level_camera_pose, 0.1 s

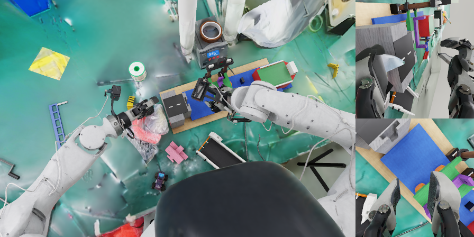R 115 865 273, -46 83 31, 38 -13 91, 34. L -91 871 256, 76 27 59, 33 -94 1, 70. Camera 1044, 0 98 22, 100 0 0
R529716318454583531538487591034 L477718314576527559533406501070

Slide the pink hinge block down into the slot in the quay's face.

R526720313454586524524486596034 L477718314576527559533405500070
